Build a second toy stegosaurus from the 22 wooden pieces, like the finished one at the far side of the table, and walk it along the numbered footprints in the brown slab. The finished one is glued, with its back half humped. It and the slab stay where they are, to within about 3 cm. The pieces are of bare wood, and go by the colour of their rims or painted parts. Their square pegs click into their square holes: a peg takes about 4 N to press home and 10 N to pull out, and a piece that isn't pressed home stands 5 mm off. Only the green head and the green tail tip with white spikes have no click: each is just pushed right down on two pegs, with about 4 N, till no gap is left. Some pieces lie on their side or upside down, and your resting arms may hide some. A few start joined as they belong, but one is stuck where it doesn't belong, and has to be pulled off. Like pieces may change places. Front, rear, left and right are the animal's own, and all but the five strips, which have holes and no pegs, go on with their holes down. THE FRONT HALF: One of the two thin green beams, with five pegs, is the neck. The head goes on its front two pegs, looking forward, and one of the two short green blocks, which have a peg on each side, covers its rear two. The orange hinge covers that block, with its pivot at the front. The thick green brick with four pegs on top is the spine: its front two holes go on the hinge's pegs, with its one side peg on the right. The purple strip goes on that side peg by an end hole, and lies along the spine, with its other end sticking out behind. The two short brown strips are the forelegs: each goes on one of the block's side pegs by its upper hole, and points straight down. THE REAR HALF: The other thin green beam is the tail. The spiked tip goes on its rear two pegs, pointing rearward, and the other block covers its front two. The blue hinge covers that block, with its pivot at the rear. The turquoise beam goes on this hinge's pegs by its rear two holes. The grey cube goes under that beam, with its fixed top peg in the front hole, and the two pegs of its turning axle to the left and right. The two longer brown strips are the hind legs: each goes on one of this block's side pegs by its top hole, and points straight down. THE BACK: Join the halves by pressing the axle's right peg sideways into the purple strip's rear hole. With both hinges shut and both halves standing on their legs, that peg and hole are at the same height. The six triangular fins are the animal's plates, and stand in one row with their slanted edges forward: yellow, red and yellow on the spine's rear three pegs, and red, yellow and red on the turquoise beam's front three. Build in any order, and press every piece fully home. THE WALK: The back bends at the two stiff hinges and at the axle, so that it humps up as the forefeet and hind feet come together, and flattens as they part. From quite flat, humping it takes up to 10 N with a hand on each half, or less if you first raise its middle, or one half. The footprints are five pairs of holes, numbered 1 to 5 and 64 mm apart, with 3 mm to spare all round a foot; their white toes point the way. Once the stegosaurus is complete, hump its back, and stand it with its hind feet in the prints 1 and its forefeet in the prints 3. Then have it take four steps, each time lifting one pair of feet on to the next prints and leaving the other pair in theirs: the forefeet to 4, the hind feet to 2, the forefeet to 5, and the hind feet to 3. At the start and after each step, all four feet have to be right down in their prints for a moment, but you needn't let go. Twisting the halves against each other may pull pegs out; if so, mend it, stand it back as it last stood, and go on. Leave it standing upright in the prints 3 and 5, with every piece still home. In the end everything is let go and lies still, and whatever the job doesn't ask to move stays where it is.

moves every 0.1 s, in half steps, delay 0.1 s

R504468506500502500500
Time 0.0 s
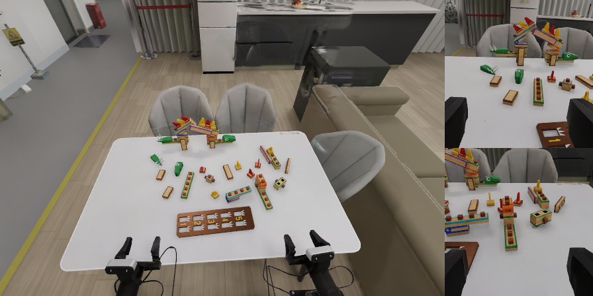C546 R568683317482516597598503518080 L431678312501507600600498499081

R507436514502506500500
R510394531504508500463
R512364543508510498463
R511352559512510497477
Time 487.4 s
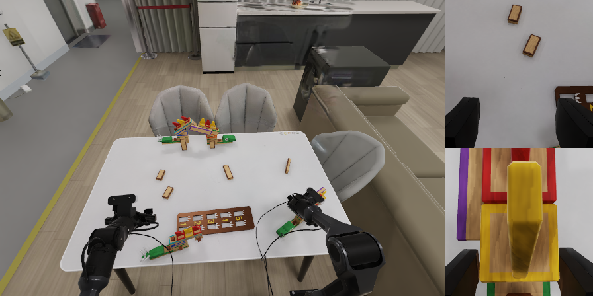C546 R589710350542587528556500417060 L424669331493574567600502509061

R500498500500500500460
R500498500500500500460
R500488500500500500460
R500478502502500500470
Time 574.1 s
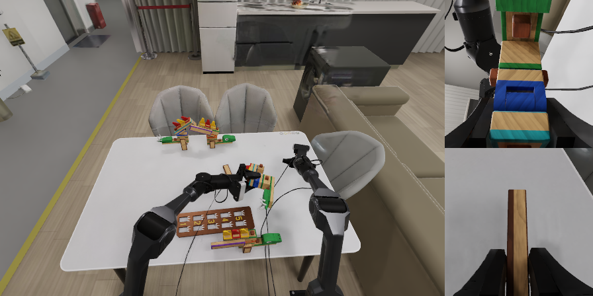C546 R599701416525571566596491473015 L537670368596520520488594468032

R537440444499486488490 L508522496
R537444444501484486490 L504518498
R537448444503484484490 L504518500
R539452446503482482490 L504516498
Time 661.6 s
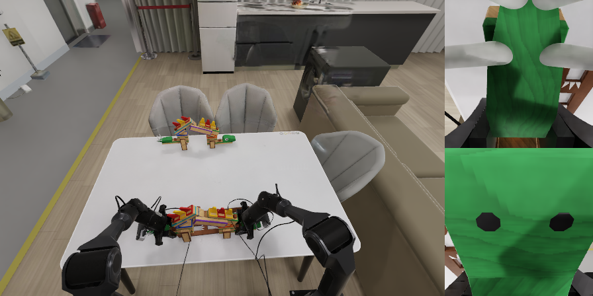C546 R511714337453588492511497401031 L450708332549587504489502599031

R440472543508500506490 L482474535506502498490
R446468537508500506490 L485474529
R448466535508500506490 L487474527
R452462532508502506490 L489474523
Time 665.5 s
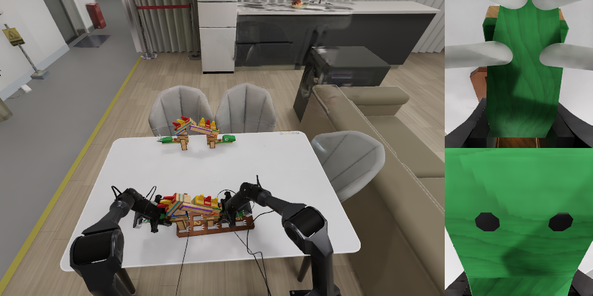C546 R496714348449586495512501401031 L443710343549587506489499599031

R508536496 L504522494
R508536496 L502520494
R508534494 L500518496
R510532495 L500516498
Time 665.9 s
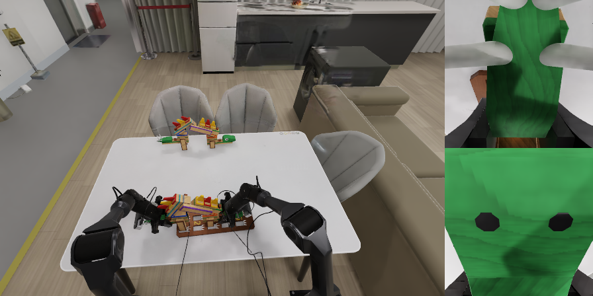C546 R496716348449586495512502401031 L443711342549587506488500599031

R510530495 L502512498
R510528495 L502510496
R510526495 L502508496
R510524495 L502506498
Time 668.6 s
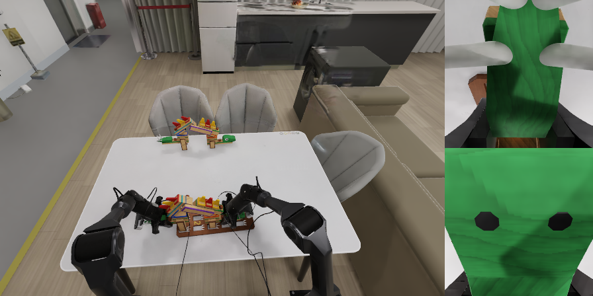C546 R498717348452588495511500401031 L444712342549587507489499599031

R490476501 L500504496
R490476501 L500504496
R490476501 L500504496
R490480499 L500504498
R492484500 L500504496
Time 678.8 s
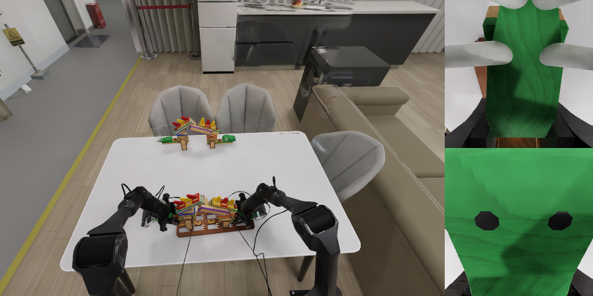C546 R513719349450586495512501401031 L453707343549587506488500599032

L528508507
L526510507
L518510507
L518512505
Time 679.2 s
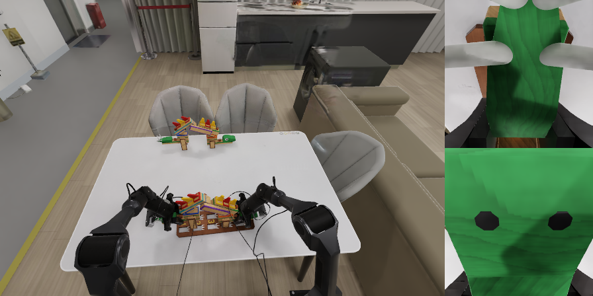C546 R513719349450586495512501401031 L457707343549587506487500599031

L518514505
L518516507
L514516505
L510514504
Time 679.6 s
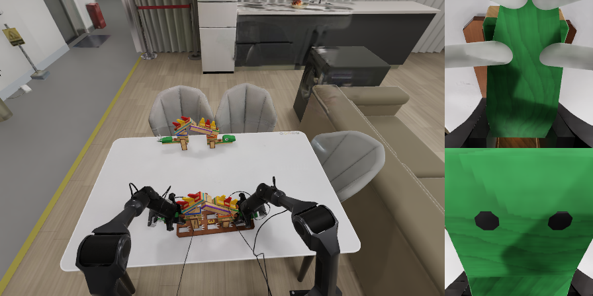C546 R513719349450586495512501401031 L459707343549587506488500599031

L506512504
L504512504
L504512504
L504512504
L504510502
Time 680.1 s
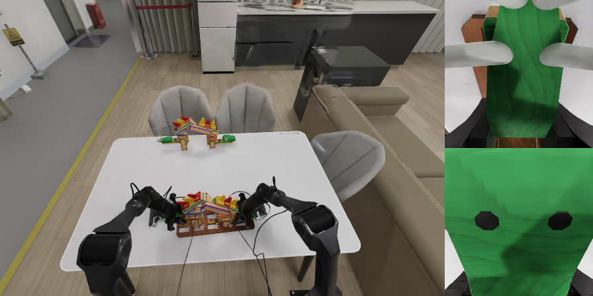C546 R513719349450586495512501401031 L459708344549587506488500599031

L502506502
L498504502
hold
hold
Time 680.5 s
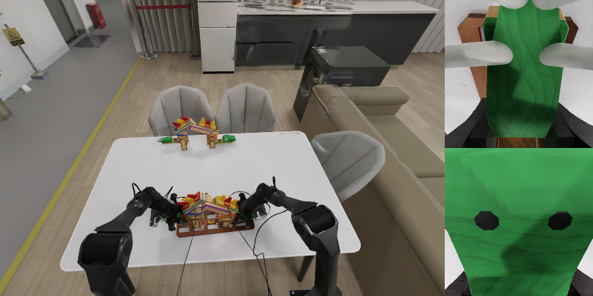C546 R513719349450586495511501401031 L460709344549587507488499599031

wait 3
L500504500498500498490
L500508502
L500510500
L500510500
L500510500
L500512500
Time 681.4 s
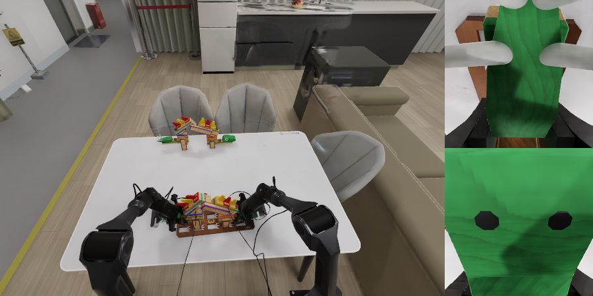C546 R513719349450586495511501401031 L460711344549587506488500599032

L500512500
L500512498
L500508498
L500504500
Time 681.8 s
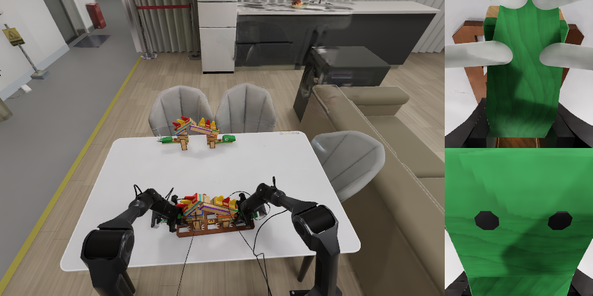C546 R513719349450586495511501401031 L460712344549587506488500599031

L498504500
L498504500
L498504500
L498504500
L498504500
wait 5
R498490502
R494478504504500500490
R494470506
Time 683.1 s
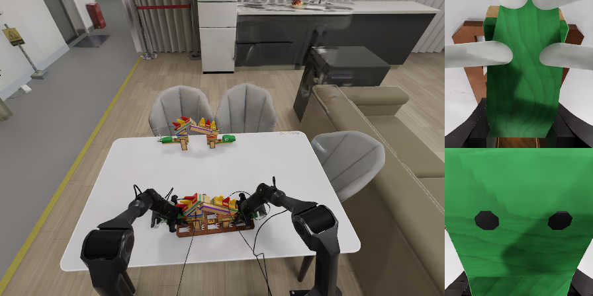C546 R513719349450586495511501401031 L460712344550587506488500599031

R494464506
R496458506
R496454506
R494456504
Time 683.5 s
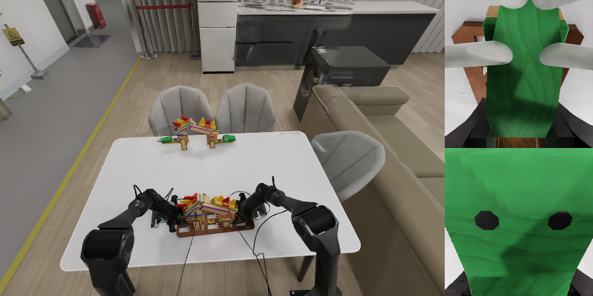C546 R514719349452588495511501401031 L460712344550587506488500599031

R492460502502498504490
R492464502
R494468500500498504490
R492468500
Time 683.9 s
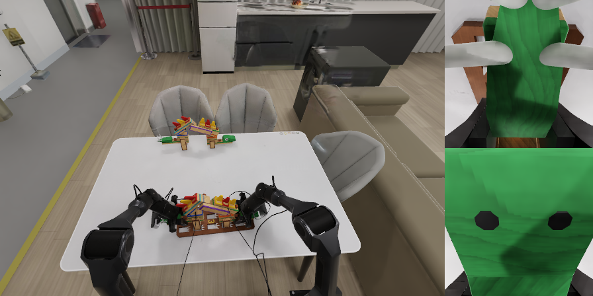C546 R514719349453588495511500401031 L460712344550587506488500599031

R492468500
R492468500
R492468500
R492468500
R492468500
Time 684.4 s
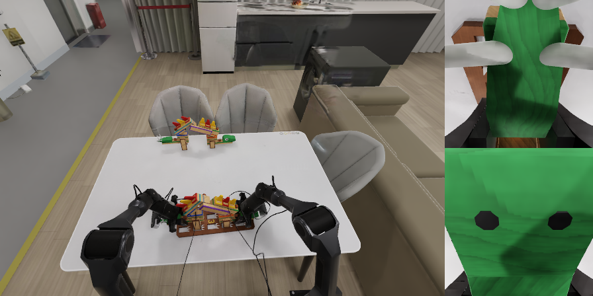C546 R514719349453588494511500401031 L460712344550587506488500599031

R492470502
R492476502
R494484502
R496492502
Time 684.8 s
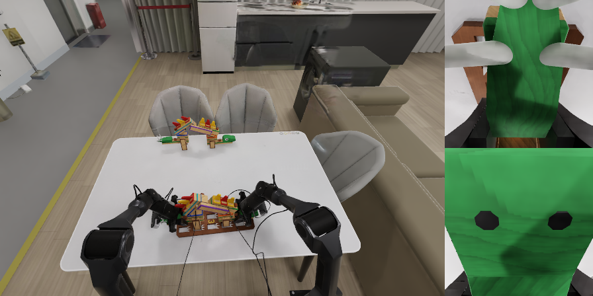C546 R513715349452588494512500401031 L460712344550587506488500599031

hold
hold
hold
R506498502
R516496503
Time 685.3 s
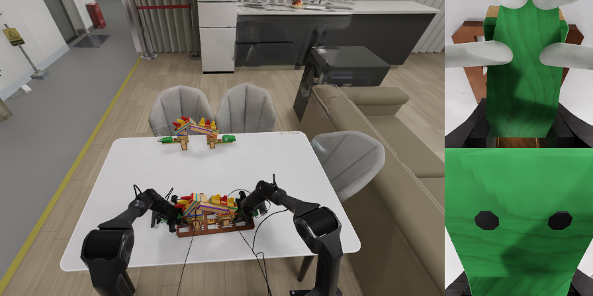C546 R513715349452587495512500401031 L460712344550587506488500599031

R532496506
R544498506
R554504505
R554510503
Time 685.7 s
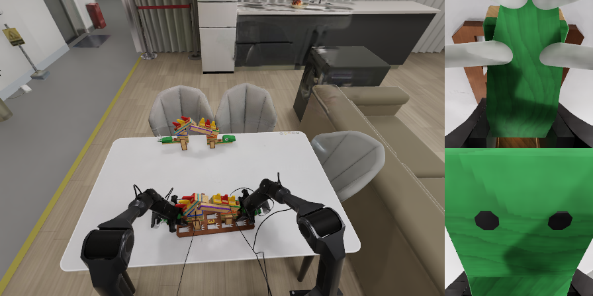C546 R518713351451587495513502401031 L460712344550587506488500599031

R546514500
R538514500
R532516498
R528516497
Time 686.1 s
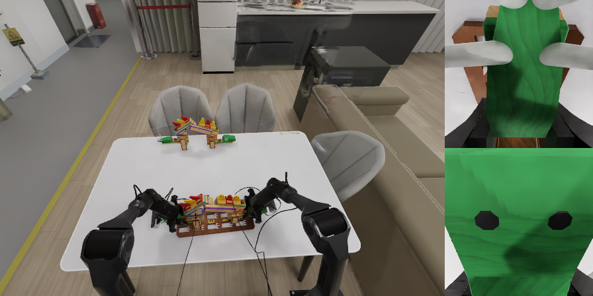C546 R524713352451587496513502401031 L460712344550587506488500599031

R524516495
R518514495
R518514495
R518516493
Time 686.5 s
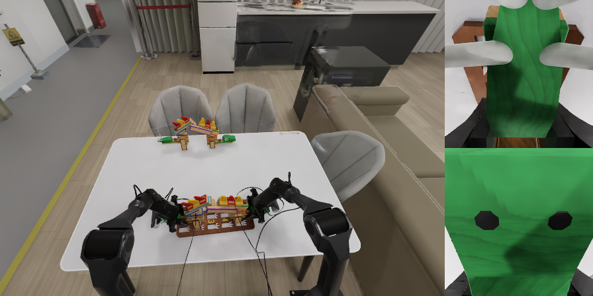C546 R526714352451587496513503401031 L460712344550587506488500599031

R520518493
R514518493
R510514493
R506514492
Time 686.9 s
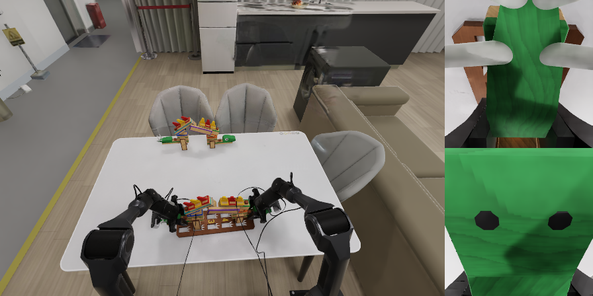C546 R528714352451587496513503401031 L460712344550587506488500599031

R506514492
R506514492
R506514492
R504512494
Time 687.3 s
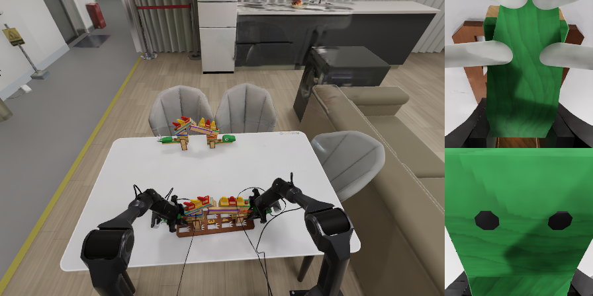C546 R528715352451587496512502401031 L460712344550587506488500599031

R502510496
R502508498
R502508498
R500506498
R500504498
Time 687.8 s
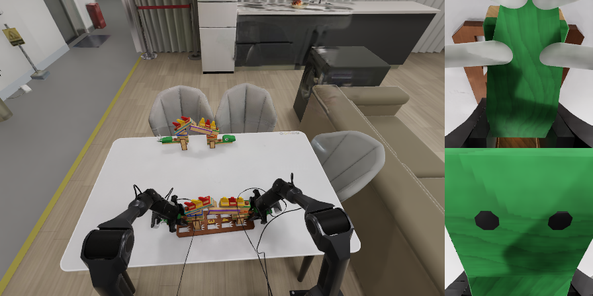C546 R529715352451587495512501401031 L460712344550587506488500599031

hold
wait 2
R498506500
R496510498
R498512500
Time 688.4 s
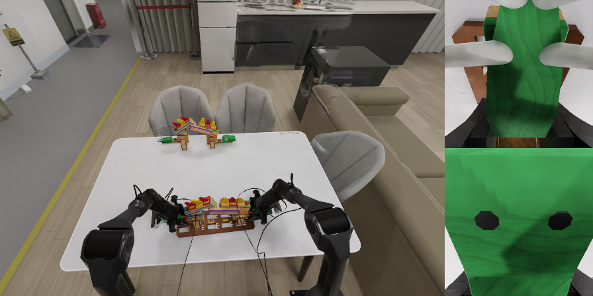C546 R529716351451587495512501401031 L460712344550587506488500599031

R498512500
R498512500
R498512500
R498512500
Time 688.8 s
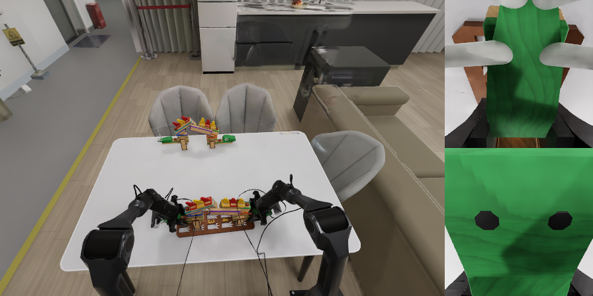C546 R529718351451587495512501401031 L460712344550587506488500599031

R498512500
R498506500
R500504500
R500504500
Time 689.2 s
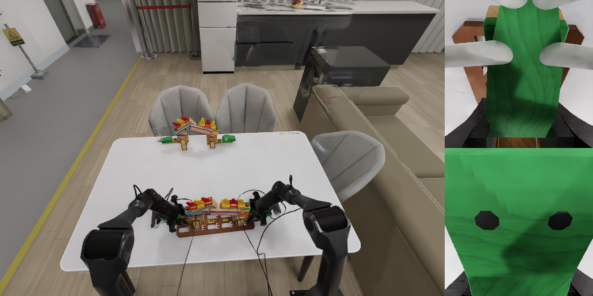C546 R529719351451587495512501401031 L460712344550587506488500599031

R500504500
R500504500
R498504500
R500504500
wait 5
L502492500
L504484502
L504476504
L504468504
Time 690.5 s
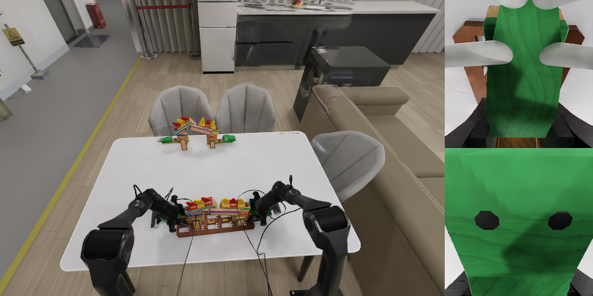C546 R529719352451587495512501401031 L460712344549587506487501599031

L504462504
L502458506
L502460504
L504460504
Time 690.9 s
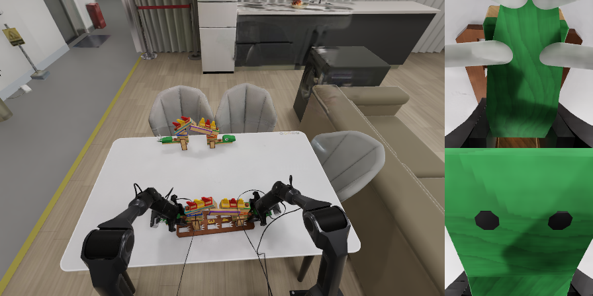C546 R529719352451587495512501401031 L459712344548588504488502599032

L506464502
L504466502502500498490
L504466502
L504466502
L504466502
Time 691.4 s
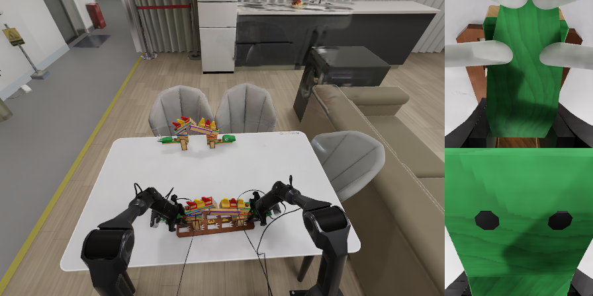C546 R529719352451587495512501401031 L459712344547588504488502599032

L504466502
L504470502
L504476504
L506486502
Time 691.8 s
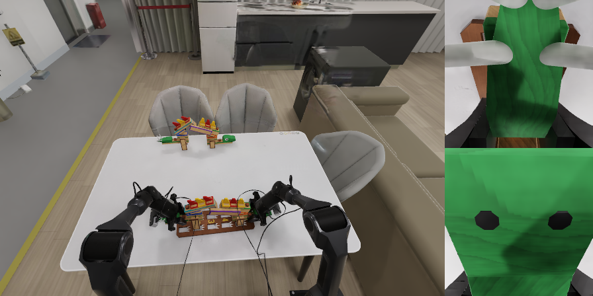C546 R529719352451587495512501401031 L459708344547588505488501599032

L506494502
L506498502
L506500502
L504500502
L504500502
hold
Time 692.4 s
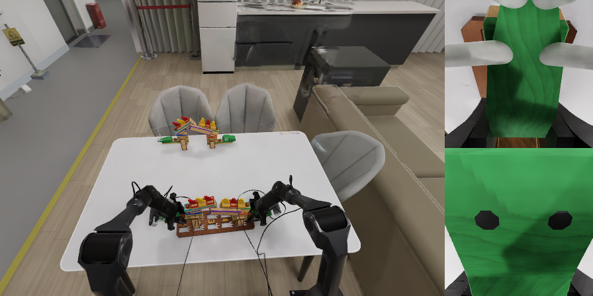C546 R529719352451587495512501401031 L459708344548588505488501599032

hold
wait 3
L508498500
L518496501500500498490
L534496504
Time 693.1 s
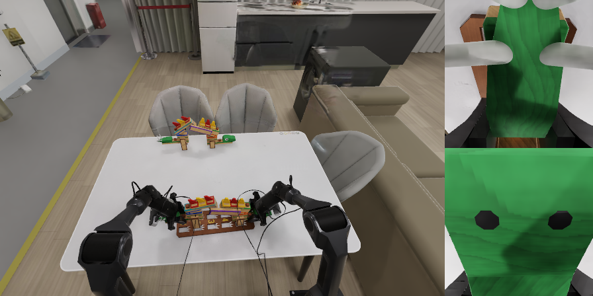C546 R529719352451587495512501401031 L459707344548587505488501599032

L550496505
L556498507
L552502507
L540506506
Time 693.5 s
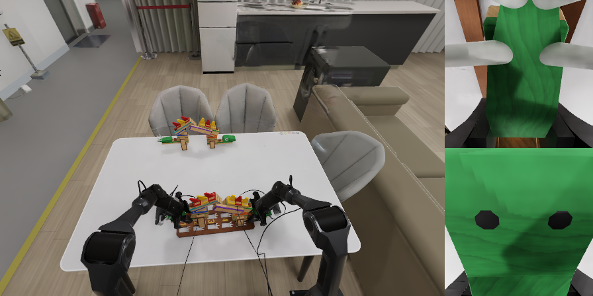C546 R529719352451587495512501401031 L467706345550587505488501599032

L532508506
L526510505
L522510505
L518510505
